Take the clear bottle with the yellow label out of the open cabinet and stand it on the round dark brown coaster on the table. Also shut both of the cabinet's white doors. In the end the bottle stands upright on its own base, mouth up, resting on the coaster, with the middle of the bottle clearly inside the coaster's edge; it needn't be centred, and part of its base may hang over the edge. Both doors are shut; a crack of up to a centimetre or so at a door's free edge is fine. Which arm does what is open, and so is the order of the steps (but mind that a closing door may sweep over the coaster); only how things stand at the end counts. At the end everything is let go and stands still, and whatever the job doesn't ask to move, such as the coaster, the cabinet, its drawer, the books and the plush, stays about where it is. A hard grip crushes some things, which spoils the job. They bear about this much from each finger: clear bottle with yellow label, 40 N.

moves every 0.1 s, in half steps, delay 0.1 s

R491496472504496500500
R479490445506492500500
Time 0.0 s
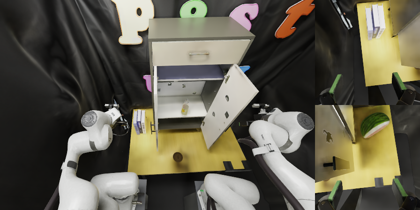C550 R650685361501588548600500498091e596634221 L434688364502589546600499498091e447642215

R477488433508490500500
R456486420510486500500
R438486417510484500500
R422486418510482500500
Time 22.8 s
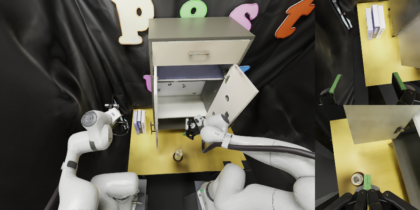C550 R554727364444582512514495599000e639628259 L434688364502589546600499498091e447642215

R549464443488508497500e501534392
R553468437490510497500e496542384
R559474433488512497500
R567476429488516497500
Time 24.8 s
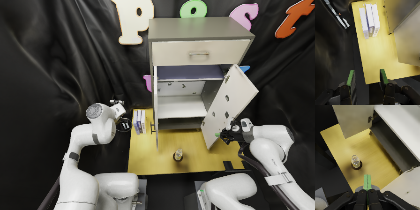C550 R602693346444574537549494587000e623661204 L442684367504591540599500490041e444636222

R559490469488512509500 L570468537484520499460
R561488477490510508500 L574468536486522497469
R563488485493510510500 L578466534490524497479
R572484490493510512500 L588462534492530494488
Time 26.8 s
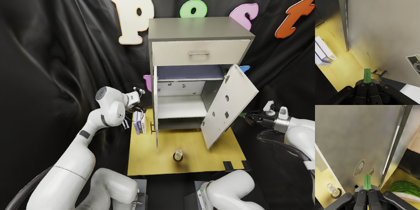C550 R634668373439546565571497570000e640657216 L484670377549581532579475443000e427626239

R415516522492500502500 L586500502503514484500
R422518506490500500500 L572502502501510488500
R408522499490500500500 L576504502506506492500
R400524495490502500500 L582504502512502491500
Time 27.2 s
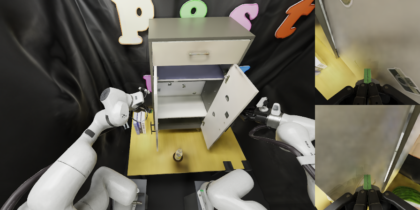C550 R626666377439545565572497570000e641655218 L494670377555577530574471439000e425625242

R388524498490502500500 L594502503516500493500
R376526500490502500500 L604502503518498493500
R372528506490500500500 L609502511518496493500
R374530512492500500500 L609504517516496493500
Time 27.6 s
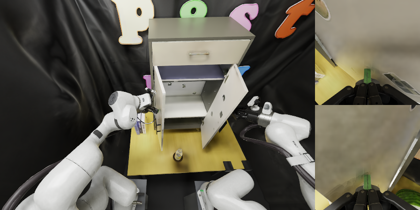C550 R614666378440545567573496568000e640653218 L507669379557573538574475437000e426624245

R377530522492500502500 L605504527516494493500
R379530532490500502500 L602504535514494493500
R382532544490500500500 L598504545514494493500
R386534552488500499500 L595504553514494493500
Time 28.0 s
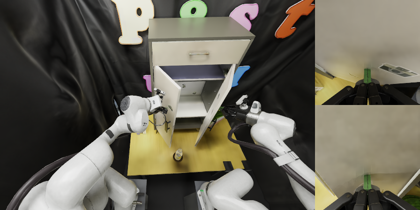C550 R600665382440542568574496567000e641651222 L520670382557568546575479437000e429621250

R393536561488500499500 L593500563516494495500
R399538567488502497500 L592498572516494495500
R410538575488502497500 L588496580516492497500
R416536580488502497500 L584496586516492497500
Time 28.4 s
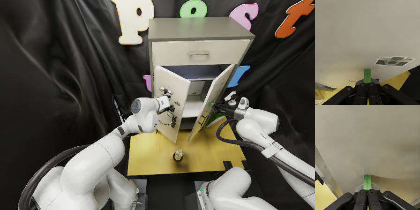C550 R587665391441541569575496566000e644644233 L530670390556563553576485437000e436617259

R424534588488502497500 L577496592518492497500
R431534596488502495500 L571496599518492497500
R443534599488502495500 L559496599518492499500
R451534599488502495500 L553496597518494499500
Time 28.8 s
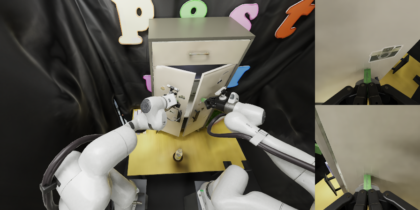C550 R578665403442542570576497565000e645636248 L539670402555558561579490439000e444615270

R460532588490502495500 L542494586514494501500
R468532576490500495500 L532494577512496501500
R475530559492500494500 L523492563510496501500
R478530545494500494500 L517492551508496500500
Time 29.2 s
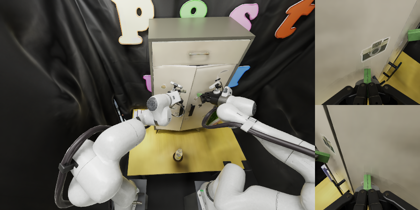C550 R575666414443543570577498564000e643631260 L543671412553554565580494440000e450615279

R500528506494498494500 L495492512506498500500
R519530473494498494500 L477492479
R526528457494496496500 L468492462
R527530441494494496540 L457494448502500500540
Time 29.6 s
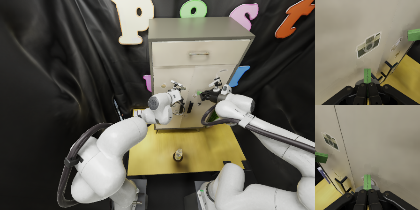C550 R579665416445543572579498562000e643630261 L543670414552553567581495441000e450615280

R517532433492492496540 L455496442502500500540
R509532433492490494540 L457496444502500500540
R501534438492490494540 L461498448502500500540
R495536446492490494540 L468498456502500500540
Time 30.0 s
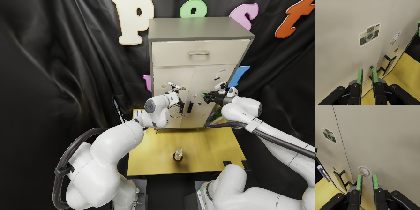C550 R585665410445542572579498561031e644632254 L538670408552553567581495442030e447615275

R492538452492490494540 L472500461502502500540
R490538456492490494540 L476500465502502500540
R488536459492490492540 L478500469502502500540
R490536458492490492533 L481498471502502500534
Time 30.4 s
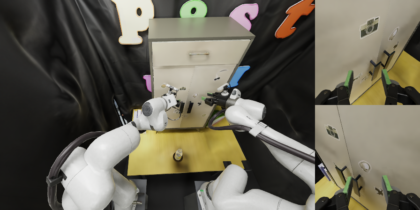C550 R587665407445542572579499561067e644634249 L535670404552553567581495442066e444615271

R490536460492492492524 L481498471502502500525
R486538465492492492515 L485498477502502500516
R482538469492492492506 L487498481502502500507
R479538473490490493500 L491500484
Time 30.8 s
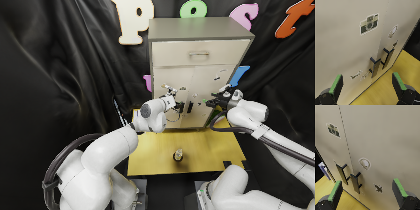C550 R589664405445541572579498561091e644636246 L534670402552553568581495442091e443615269

R477538477490490493500 L493500488
R479538477490492493500 L493500488
R479538479492492494500 L494498490
R483532483492494494500 L496498490
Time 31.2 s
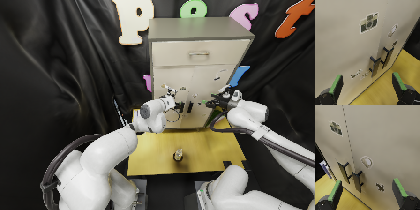C550 R587666403444543570577498563091e644636246 L533670402552552567581495441091e442615268

R489524489494496496500 L496498492
R496512496 L498498496
R500504502
R502500504
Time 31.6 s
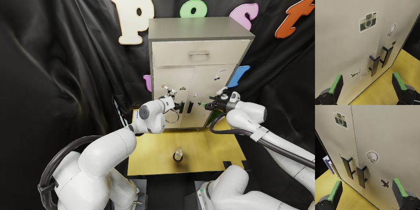C550 R585669402443546568576498565091e644636245 L532670400552552567580496441091e441616267

R502500504
R502500504
R502498504
R500498504
R500496504
R500496504
R500496504
R500496502
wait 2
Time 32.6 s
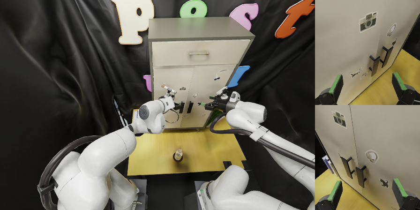C550 R586669402443546568576498565091e643635245 L532670400552552567580496441091e441616267

hold
hold
hold
hold
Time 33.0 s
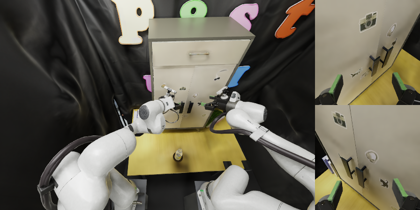C550 R586669402443546568576498565091e643635245 L532670400552552567580496441091e441616267

hold
hold
hold
hold
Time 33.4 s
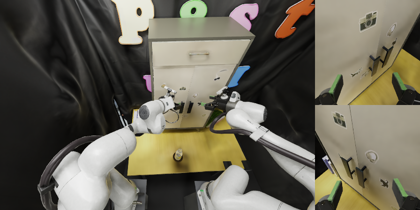C550 R586669402443546568576499565091e643635245 L532670400552552567580496441091e441616267

hold
hold
hold
hold
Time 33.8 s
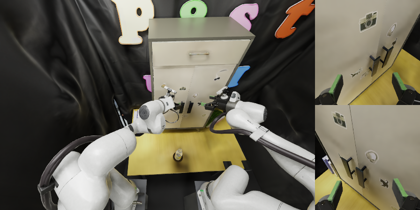C550 R586669402443546568576499565091e643635245 L532670400552552567580496441091e441616267

done
